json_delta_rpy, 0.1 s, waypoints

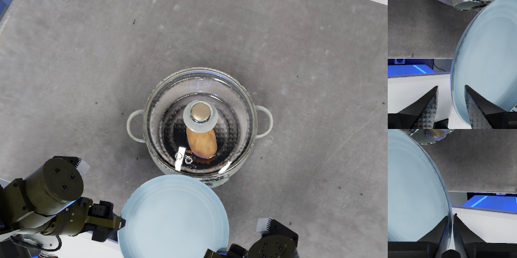R 144 -91 179, 8 51 -86, -15 -84 -52, 4. L 138 105 196, 8 -52 -85, 16 -83 53, 28. Camera 193 -23 812, 24 8 -97, 32 -95 0

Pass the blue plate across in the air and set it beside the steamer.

{"right": {"position": {"x": 0.6, "y": -0.4, "z": -0.2}, "rotation": {"roll": 0.0, "pitch": -0.2, "yaw": -0.4}, "grip": 0.00}, "left": {"position": {"x": 3.4, "y": -5.9, "z": -8.5}, "rotation": {"roll": 0.0, "pitch": -0.5, "yaw": 0.4}, "grip": 0.30}}
